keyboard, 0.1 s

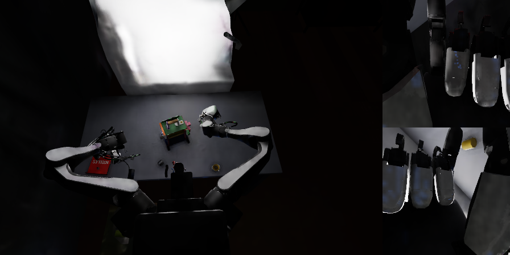R 149 1129 646, -5 100 -1, -2 -1 -100, 32, tips 39 103 71, 42 45 77, 24 76 9, 40 74 -4, 55 73 -17. L -441 1096 425, 18 96 19, -96 14 23, 29, tips 32 -98 73, 32 -43 75, 19 -71 12, 33 -72 -1, 47 -71 -13. Camera 1194, 1 88 48, 100 -1 0

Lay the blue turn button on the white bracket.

R> d1 s1 z6 L> a13 f4 s9 k1 q1 j1 z6
